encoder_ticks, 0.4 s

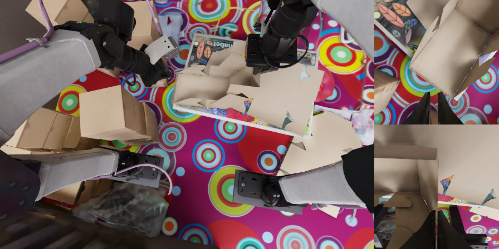R joints 19 104 92 -80 0 18, 311 -118 361, -3 0 -100, 3 -100 0, 2. L joints -3 84 53 -40 28 43, 300 137 316, 26 -49 -83, -78 -61 11, 8. Camera 62 2 756, 19 10 -98, 16 -98 -8
2268,3230,3100,1140,2042,2253,2,2016,2999,2649,1591,2367,2532,8

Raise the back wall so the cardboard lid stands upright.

2268,3230,3100,1140,2042,2253,0,2084,3058,2674,1529,2545,2835,8
